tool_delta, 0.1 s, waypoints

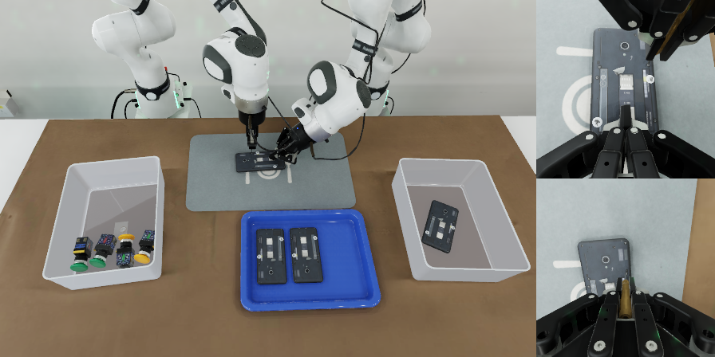R -33 797 700, -1 100 1, -2 -1 100, 11. L 33 827 677, -62 78 4, -7 -11 99, 0. Camera 853, 2 81 58, 100 -2 0

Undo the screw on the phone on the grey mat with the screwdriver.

R501502501499500499489 L497502500499499500501
